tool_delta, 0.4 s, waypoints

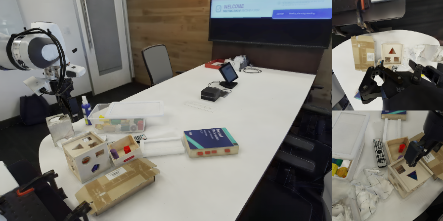R -384 370 685, 0 100 -1, -70 0 71, 88. Camera 643, -1 45 89, 100 3 0

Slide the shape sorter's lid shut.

R497502500500500500499
